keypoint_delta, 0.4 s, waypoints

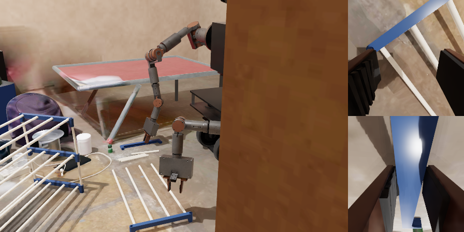R -191 929 2060, -33 93 -15, 40 0 -92, 21. L 5 802 1259, -5 98 -20, -97 0 25, 46. Camera 958, 0 34 94, 100 0 0

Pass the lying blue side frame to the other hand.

R507465496509500481492500520 L490482531479495528483506513
